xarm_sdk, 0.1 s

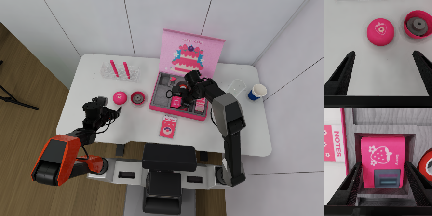R 362 -77 60, 5 44 -90, 99 -12 0, 67. L 293 290 90, 83 -11 -55, -13 -99 0, 94. Camera -35 13 907, 39 1 -92, 7 -100 2
right.set_servo_cartesian([362.4, -76.6, 60.0, -179.7, -26.2, 83.0])
right.set_gripper_position(565)
left.set_servo_cartesian([292.6, 289.5, 90.1, 179.7, -56.5, -7.4])
left.set_gripper_position(793)

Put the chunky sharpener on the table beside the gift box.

right.set_servo_cartesian([362.1, -76.7, 70.9, -179.6, -26.2, 83.0])
right.set_gripper_position(475)
left.set_servo_cartesian([292.5, 289.5, 89.8, 179.6, -56.4, -7.3])
left.set_gripper_position(802)
